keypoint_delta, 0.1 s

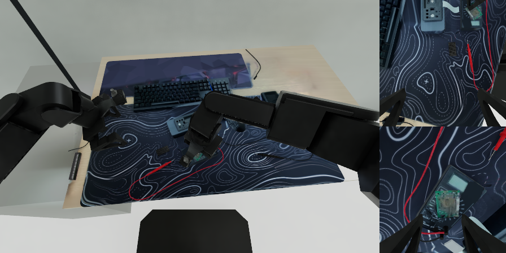R 40 542 228, 0 100 0, -81 0 58, 53. L -204 423 243, 41 90 16, 36 0 -93, 99. Base. Camera 601, 0 86 51, 100 0 0

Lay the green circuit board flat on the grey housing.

R491510496499500496489498496 L500500500500500500499500500 B500500500
